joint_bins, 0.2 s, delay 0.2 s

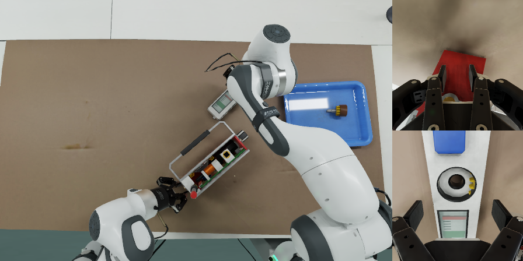R joints 16 46 -1 -65 10 106 58, 691 -161 39, -13 12 -98, -70 -71 1, 87. L joints -23 -12 -35 -153 -94 160 -99, 313 38 53, 16 -61 -78, 76 58 -30, 37. Camera 440 -9 867, 11 1 -99, 1 -100 0

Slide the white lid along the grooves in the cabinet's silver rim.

128 128 128 128 128 128 128 255 128 128 128 128 128 128 128 106
